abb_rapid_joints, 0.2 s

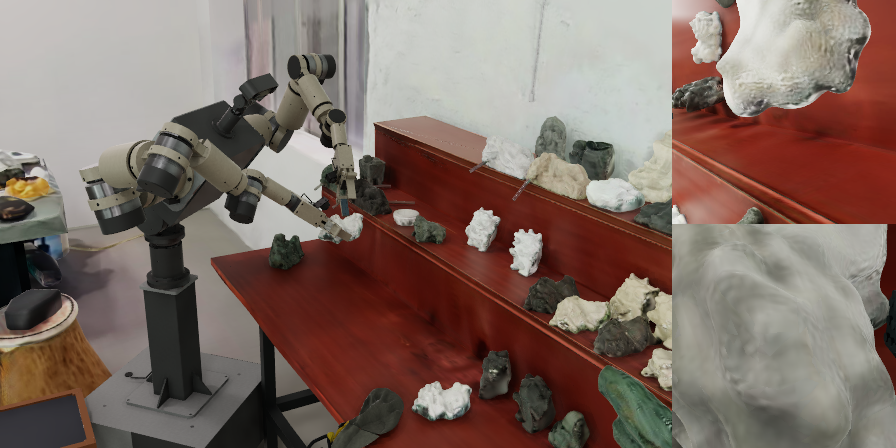R joints 56 66 132 104 -9 -15 -55, 464 -109 208, 50 63 -60, 74 -67 -9, 71. L joints -101 105 60 -96 -76 -21 1, 465 -50 256, 37 -69 -62, -38 50 -78, 76. Camera 1038 -1740 861, -32 88 -34, 94 34 0
T_ROB_R: MoveAbsJ [56.4,65.7,131.9,103.6,-9.0,-15.1,-55.3], vmax, fine, tool0;
T_ROB_R: g_MoveTo 71.3;
T_ROB_L: MoveAbsJ [-101.0,104.5,60.3,-96.0,-76.3,-21.3,1.1], vmax, fine, tool0;
T_ROB_L: g_MoveTo 75.6;

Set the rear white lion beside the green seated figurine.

T_ROB_R: g_MoveTo 30.3;
T_ROB_L: MoveAbsJ [-96.8,109.7,62.4,-89.1,-77.2,-22.4,-0.7], vmax, fine, tool0;
